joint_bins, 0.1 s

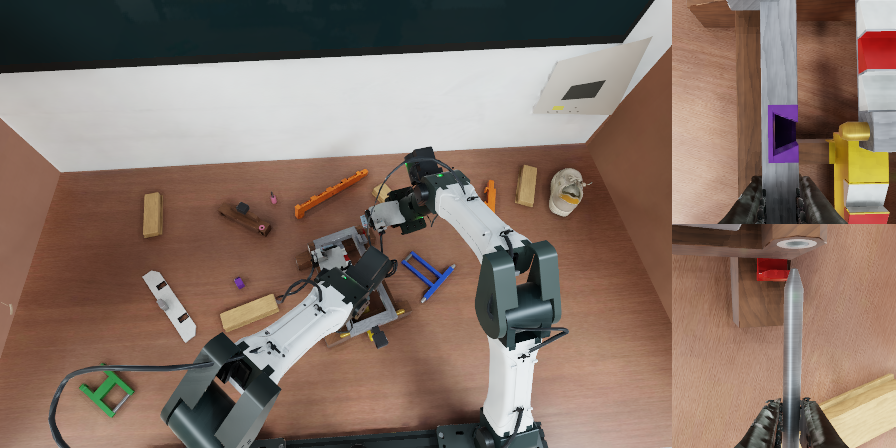R joints 10 127 103 -47 -18 -96, 488 -115 87, 25 35 -90, 90 26 34, 7. L joints -44 106 70 -41 -22 -59, 317 31 88, 41 11 -90, 29 -96 2, 14. Camera 57 43 865, 48 -3 -88, -7 -100 -1

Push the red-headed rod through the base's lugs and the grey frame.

128 128 127 128 128 128 0 128 128 128 128 128 128 0
